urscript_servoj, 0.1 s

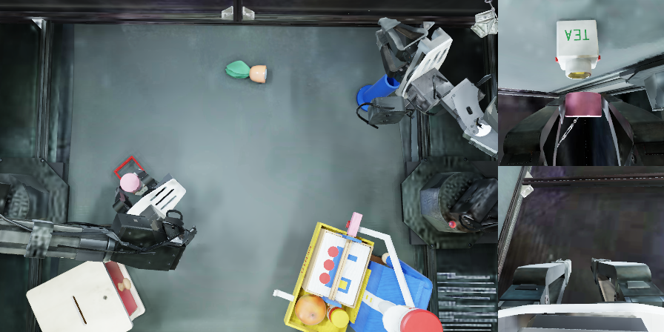R joints -42 -35 55 69 -15 -155, 281 -241 262, 80 53 -26, 21 15 97, 22. L joints -11 14 22 24 92 27, 44 213 92, 52 48 -71, -68 73 -1, 36. Camera -7 3 835, 11 -4 -99, -1 -100 4
servoj([-0.7395, -0.6042, 0.9661, 1.2100, -0.2641, -2.7052]) # right
rq_move(170) # right
servoj([-0.1983, 0.2483, 0.3799, 0.4147, 1.6007, 0.4701]) # left
rq_move(113) # left

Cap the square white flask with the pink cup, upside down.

rq_move(169) # right
servoj([-0.1963, 0.2478, 0.3860, 0.4178, 1.5920, 0.4657]) # left
rq_move(157) # left
